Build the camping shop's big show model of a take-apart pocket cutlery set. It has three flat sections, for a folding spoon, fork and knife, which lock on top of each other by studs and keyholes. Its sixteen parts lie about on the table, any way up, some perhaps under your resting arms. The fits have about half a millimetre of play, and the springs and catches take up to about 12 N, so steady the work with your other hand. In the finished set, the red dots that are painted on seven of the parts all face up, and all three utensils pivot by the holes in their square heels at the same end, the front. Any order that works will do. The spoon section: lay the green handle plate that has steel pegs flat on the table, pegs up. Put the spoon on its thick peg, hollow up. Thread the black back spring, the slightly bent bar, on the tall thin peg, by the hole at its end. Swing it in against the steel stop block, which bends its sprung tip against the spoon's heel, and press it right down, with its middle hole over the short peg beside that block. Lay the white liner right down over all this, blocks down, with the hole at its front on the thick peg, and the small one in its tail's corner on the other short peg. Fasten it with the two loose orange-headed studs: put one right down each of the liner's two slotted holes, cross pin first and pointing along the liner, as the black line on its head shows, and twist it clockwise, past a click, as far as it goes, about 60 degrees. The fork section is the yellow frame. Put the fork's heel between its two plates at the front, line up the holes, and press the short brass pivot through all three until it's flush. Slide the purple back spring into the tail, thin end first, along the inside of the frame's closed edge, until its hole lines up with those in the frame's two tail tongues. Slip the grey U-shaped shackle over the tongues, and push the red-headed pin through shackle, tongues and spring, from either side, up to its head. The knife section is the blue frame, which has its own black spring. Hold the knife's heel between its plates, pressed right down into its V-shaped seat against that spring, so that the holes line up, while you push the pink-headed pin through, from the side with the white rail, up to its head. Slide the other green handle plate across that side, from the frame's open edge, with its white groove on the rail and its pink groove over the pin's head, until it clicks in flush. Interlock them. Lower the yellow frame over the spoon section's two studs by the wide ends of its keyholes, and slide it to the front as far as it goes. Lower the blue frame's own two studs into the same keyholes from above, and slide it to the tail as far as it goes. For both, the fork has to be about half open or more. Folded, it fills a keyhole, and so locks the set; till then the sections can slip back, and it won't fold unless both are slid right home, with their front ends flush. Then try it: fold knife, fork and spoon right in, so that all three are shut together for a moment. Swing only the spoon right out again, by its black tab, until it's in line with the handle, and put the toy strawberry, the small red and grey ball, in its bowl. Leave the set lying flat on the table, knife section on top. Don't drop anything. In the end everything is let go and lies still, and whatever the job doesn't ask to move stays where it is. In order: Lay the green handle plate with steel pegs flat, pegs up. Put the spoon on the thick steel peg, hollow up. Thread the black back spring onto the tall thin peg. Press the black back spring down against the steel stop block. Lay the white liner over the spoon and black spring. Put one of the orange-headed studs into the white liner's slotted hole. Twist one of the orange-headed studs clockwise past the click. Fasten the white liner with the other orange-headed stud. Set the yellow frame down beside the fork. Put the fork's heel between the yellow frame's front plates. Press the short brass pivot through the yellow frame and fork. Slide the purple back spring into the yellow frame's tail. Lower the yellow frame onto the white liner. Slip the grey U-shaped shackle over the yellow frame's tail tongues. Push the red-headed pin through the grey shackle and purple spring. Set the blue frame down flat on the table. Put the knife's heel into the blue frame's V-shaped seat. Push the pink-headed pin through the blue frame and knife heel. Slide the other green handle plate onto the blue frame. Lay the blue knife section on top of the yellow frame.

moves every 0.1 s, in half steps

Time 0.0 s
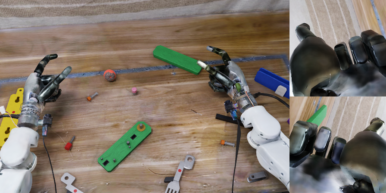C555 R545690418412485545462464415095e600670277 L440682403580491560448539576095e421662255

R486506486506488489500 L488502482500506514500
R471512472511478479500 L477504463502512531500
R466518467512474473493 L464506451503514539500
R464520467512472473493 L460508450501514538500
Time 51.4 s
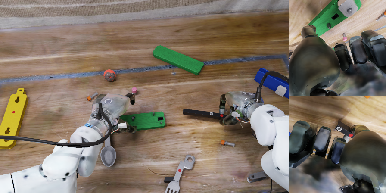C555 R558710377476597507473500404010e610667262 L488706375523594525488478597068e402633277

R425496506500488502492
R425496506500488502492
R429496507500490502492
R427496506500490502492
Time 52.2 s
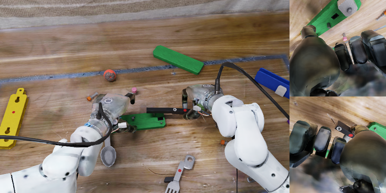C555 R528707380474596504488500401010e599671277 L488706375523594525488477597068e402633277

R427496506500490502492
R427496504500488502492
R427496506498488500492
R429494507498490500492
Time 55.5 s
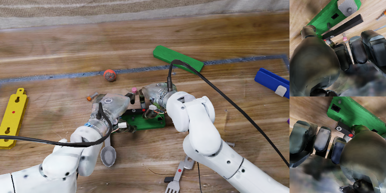C555 R498711383472596500502500400010e583673288 L488706375523594525488477597069e402633277

R498506500
R500504500
R502504500
R500506500
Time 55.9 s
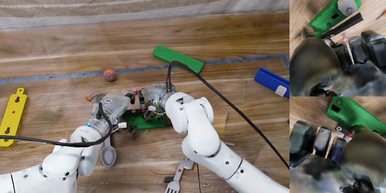C555 R498712383473596500502501400010e583673288 L488706375523594525488477597069e402633277

R500506498
R500508498
R500504498
hold
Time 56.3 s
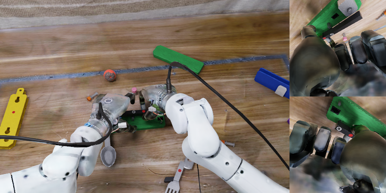C555 R498713383473596500502501400010e583673288 L488706375523594525488477597069e402633277

hold
hold
R500506500500502498492
R498512502
R498510502500502500516
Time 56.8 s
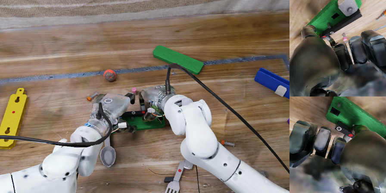C555 R498714383474596500501501400010e582673288 L488706375523594525488477597069e402633277

R500504502500502500516
R500500500500500500511
hold
hold
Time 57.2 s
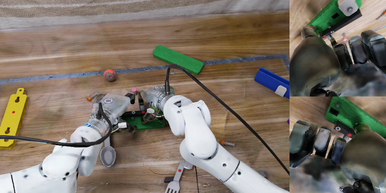C555 R498715383473596500501501400021e582673288 L488706375523594525488477597069e402633277

R504500503
R504500503
R512472502
R518446502
R515450510
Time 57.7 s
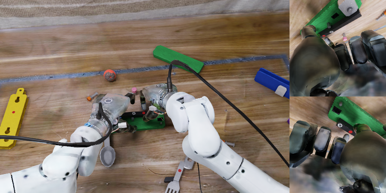C555 R499710382474596500502500400021e584672288 L488706375523594525488477597069e402633277

R507474509
R504498503
R504500503
R504500503
R504500503
R504500503
R504500503
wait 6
L500502500500498514500
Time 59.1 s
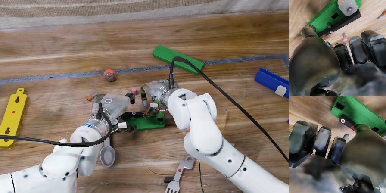C555 R500708383474596500501501400021e584672289 L487706375521595525488477597069e402633278

L500502500498494530500
L512498498496496534500
L520496499496498534500
L516512500499500520500
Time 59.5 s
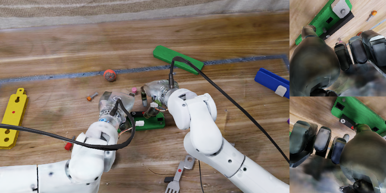C555 R500708383474596500501501400021e584672289 L487707376500597522488478597069e409632287

L514526500501502506500
L501536496
L499526494
L501522494e504520486
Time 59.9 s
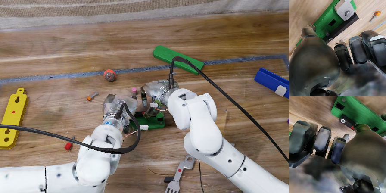C555 R500708383474596500501501400021e584672289 L488711376497597524490476597069e412634288

L502520498e504522484
L501524494
L501522494
L500518498
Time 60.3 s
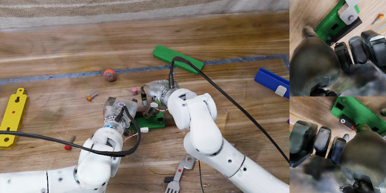C555 R500708383474596500501501400021e584672289 L488715376497597523490477597069e412637287

L502516500
L502512498
L503508496500500500460
L503504496500500500460
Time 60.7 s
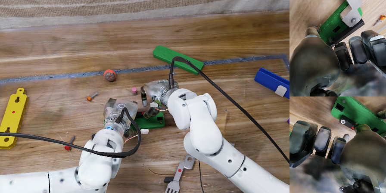C555 R500708383474596500501501400021e584672289 L488716376497597523490477597048e413638286

L500504498500500500460
L500502498500500500460
L500502498500500500460
hold
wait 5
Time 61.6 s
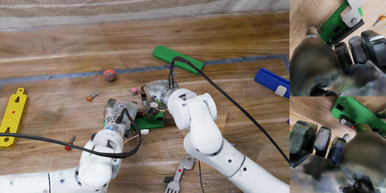C555 R500708383474596500501501400021e583672289 L488716376497597523490477597048e413638286

R490496499501512506477
R480490495500522512477
R470506486498518514500
R476520487497512510500
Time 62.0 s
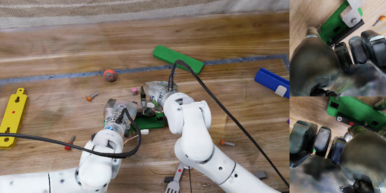C555 R498707383467594505489501401000e579674286 L488716376497597523490477597048e413638286

R489520492497506506500
R493508495
R494502497
R496506497
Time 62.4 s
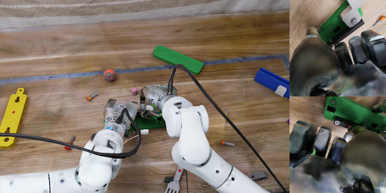C555 R497709383466594505487500401000e578675285 L488716376497597523490477597048e413638286

R494512497
R494512497
R494508497
R494508497
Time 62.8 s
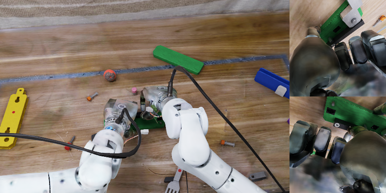C555 R497711383466594505487500401000e578676284 L488716376497597523490477597048e413638286

R494512497
R494512497
R497512494
R499516490
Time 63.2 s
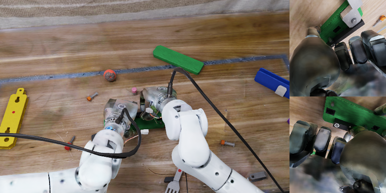C555 R497712383466594506487501401000e578676283 L488716376497597523490477597048e413638286

R499514490
R497514490
R497514490
R497514490
R497514490
R497514490
R497514490
R497514490
R497514490
R497514490
R497514490
R497514490
R499514490
R497514490 L500502500
R497514490 L502504500
R499514490 L502506498
R497514490 L502508498498500498490
R497514490 L500508498
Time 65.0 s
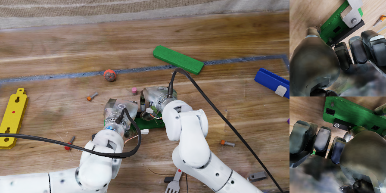C555 R497712383466594507487502401000e578676283 L488716376498597523489476597048e413638286

R497514490 L500508498
R497514490 L501506496498500500522
R496514487 L501506496498500500522
R495514489 L499508496498500500519
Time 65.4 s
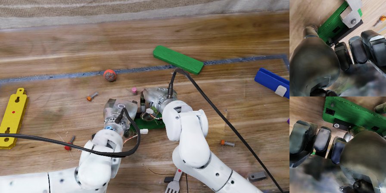C555 R497713383466594506487501401000e578676283 L488717376498597523489477597062e413638286

R497508492 L501504496
R497508492 L503506494
R497508492 L503506494
R497508492 L503506494
R499502496500500500500 L503484494
R500496502 L503464494
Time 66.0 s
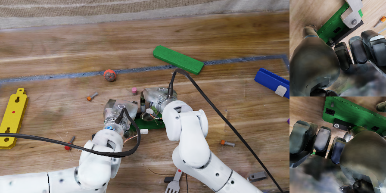C555 R497713383466594506487501401000e578676283 L488716375498598521489479597064e413638286

R500496502 L500464500
R500478502 L500448512
R499460504 L496440512e488484502
R497456508 L496446518506500501500e490492499
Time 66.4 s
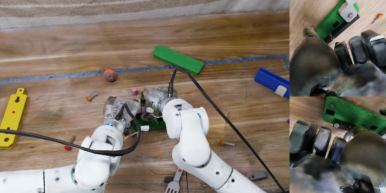C555 R497710382466594504487499401000e578676284 L489710374498598521490479597064e411635286

R496460512506500503500 L496466518506498499500
R499470508 L497486510
R501472508 L497490508
R501470510 L496486512
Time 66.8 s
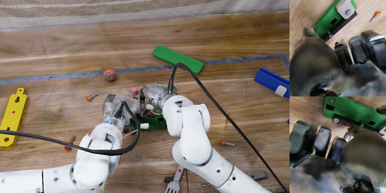C555 R497707382465594504487499401000e578675285 L489709374498598521490479597064e410635286

R501470510 L498484512
R501476510 L496484512
R501482510 L496484512
R501486510 L498484512
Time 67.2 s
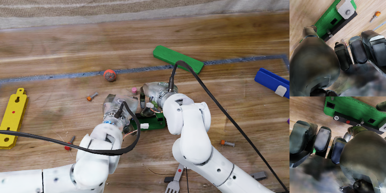C555 R497705382465594504487500401000e578675286 L489709374498598521490479597064e410636286

R501486510 L498484512
R501488508 L498484512
R501490506 L498484512
R501490506 L498484512
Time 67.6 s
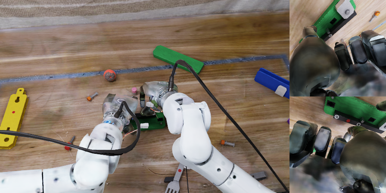C555 R497705382465594504487500401000e578675286 L488708374498598521489479597064e410636286

R501490506 L499488510
R501492506 L499490508
R501492506 L499494506
R501492506 L499496506
R501492506 L497496504
R501492506 L497496504
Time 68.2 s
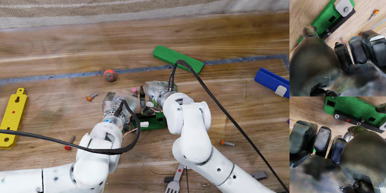C555 R497705382465594505487500401000e578675286 L488707375498598522489478597064e410635286

R501492506 L497496504
R501494504 L499496504
L499496504
L499496504
L499498504
L500498502
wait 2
R528496502500506498514 L482484484500502502500
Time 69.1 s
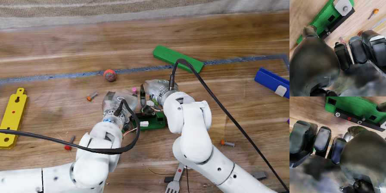C555 R498703383465594506486501401001e579675286 L488706375498597522489477597064e409634285

R558492502500514498508 L466466467500506502500
R572492501500516500505 L453460459
R571492499498514500506 L449462459500506500500
R573490500498516500507 L449464459500506500500
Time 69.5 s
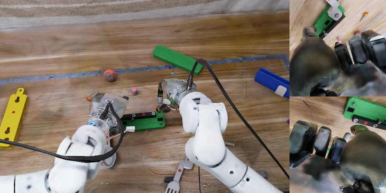C555 R512702384467594509476501403009e584674284 L481699367499597523494477597064e400628279

R572488501500516500500 L445464460500504500500
R571492499498516500508 L442466466498506502500
R573494500498516500508 L439468470498506502500
R570492501498516500505e535490493 L435466475500504502500e455452426
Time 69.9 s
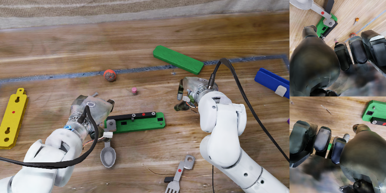C555 R526700384469594512465501406018e590673281 L471692361500598522499478598064e390618267

R573494500498516500508e536488491 L430468483502506500500e462450422
R572494501500516500508 L423474486500506500500
R571496499498516500500 L416478491498504502500
R573498500498516500508 L418474497500504502500
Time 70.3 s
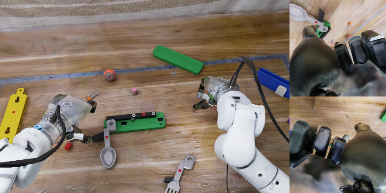C555 R541699384471595515455501411027e596672279 L459688357502598521504479598064e384609254

R574496502498516500508 L422478508499502506500
R546500500498510500500 L439486504502502502500
R542500500500510500500 L448484499502506498500e499408494
R557502499498512500508e509502479 L436484498503510496500e502404486
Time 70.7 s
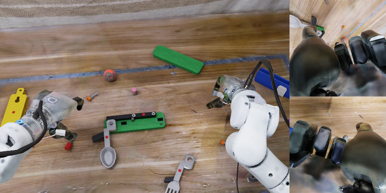C555 R552698385473595517448500415034e599670277 L451686359500598521506479598064e383601251

R577502500498516500507 L406480506502510498500e501408476
R576500502498516500500 L388480509502512498500e502416470
R575504500498516500508 L374484520502512498500e503428478
R574504502498516500508 L365490531500510498500e503438494
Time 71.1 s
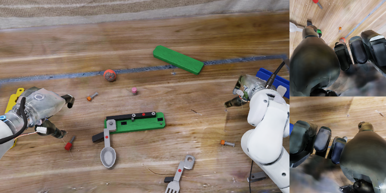C555 R566698385475595519439500421043e602670274 L442685360504598520512479597064e383593251

R575506500498518500505 L362492538500508500500e502448512
R577504500498518500508e504502482 L374498550501504504500
R577504500498516500507e502504482 L411504549501506504500
R577506500498516500500 L434516540499506504500
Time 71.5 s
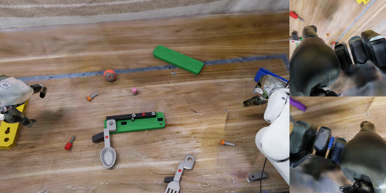C555 R581698386478595521431500428051e604670271 L422685369505598521517478596064e384585256

R577506500498516500507 L457516523
R577506500498518500506 L483512506
R577504500498518500500 L500506498
R576504502498516500506
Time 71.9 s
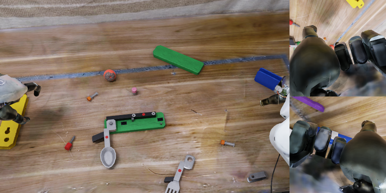C555 R596698386481595523423500436058e606669270 L419686371503598521518479596064e385584260

R577506500498516500506
R577506500498518500500e498502498
R577508500498518500500e496502499
R575510500498516500500
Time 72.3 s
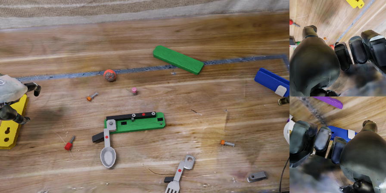C555 R611699387484596524416500445061e607668270 L419686371503598521518479596064e385584260

R574508502498516500500
R574510502498516500500
R576510502498516500500
R576510502498516500500
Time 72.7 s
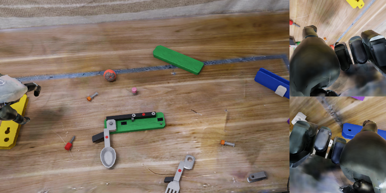C555 R625700387487596525411500455061e608667271 L419686371503598521518479596064e385584260

R576510502498516500500
R576510502498518500500
R575510500498518500500
R573512500498516500500
